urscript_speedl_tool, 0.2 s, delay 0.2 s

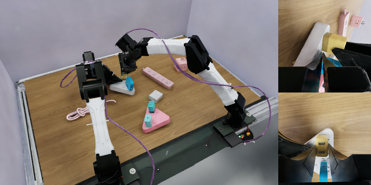R -78 761 911, -39 78 49, 90 21 38, 25. L -102 789 882, 61 57 55, 49 -82 31, 0. Camera 837, 0 71 70, 100 -1 0

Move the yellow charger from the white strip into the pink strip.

speedl(in_tool([-0.001, 0.005, -0.017, -0.01, -0.05, -0.03]), a=5) # right
rq_move(217) # right
speedl(in_tool([0.001, -0.001, 0.002, 0.00, 0.00, 0.00]), a=5) # left
rq_move(255) # left
